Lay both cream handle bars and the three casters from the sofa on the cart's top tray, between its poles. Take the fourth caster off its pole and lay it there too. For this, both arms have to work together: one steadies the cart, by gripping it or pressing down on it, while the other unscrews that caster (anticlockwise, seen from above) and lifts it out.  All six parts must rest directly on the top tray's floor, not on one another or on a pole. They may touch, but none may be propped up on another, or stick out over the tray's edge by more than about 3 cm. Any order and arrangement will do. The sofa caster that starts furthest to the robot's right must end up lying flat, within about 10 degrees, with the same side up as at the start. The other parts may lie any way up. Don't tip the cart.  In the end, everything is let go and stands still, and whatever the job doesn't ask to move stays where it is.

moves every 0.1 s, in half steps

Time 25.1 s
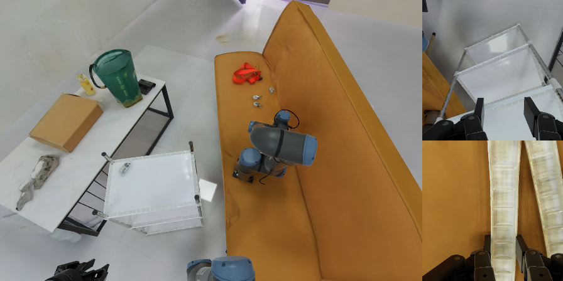C558 R603807430500600500581500441028 L412685244509594532403500526045

R500480503
R501472501
R501472501
R500470500
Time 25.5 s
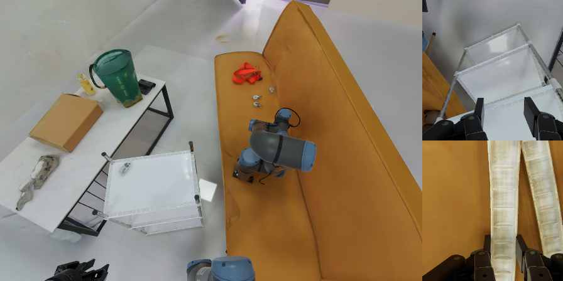C558 R603802430500600500581500441028 L412685244509594532403500526045

R499472501
R499480501
R500492503
hold
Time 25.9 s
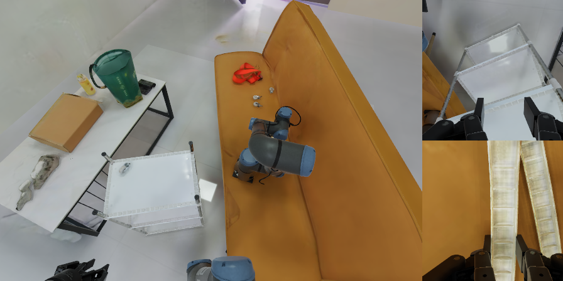C558 R603799430500600500581500441028 L412685244509594532403500526045

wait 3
R499496507
R493488521500494500490
R484476545500488500490
R470464571500482500490
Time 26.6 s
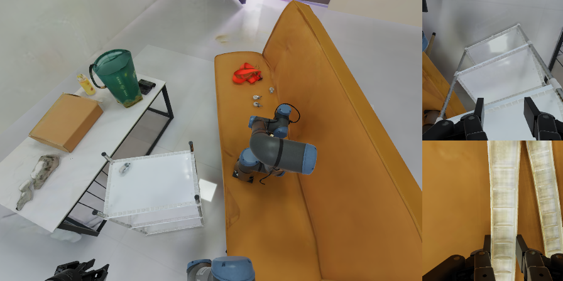C558 R602797436500600500583500444028 L412685244509594532403500526045

R456450594500476500490
R436438611500470500490
R414426625500466500490
R388416634499462499490
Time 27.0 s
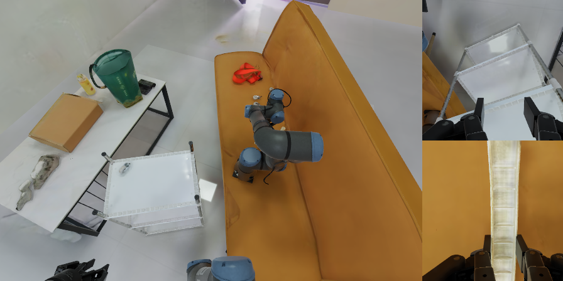C558 R589785456500600500592500461028 L412685244509594532403500526045

R362406636499458499490
R333396631499454499490
R303390618500450500490
R275384599500448500490
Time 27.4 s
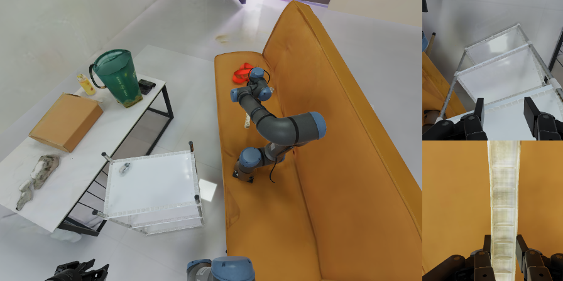C558 R558766479501600500599499490028 L412685244509594532403500526045

R253378572500446500490
R235374540499446499490
R223372506499444499490
R218372468499442499490
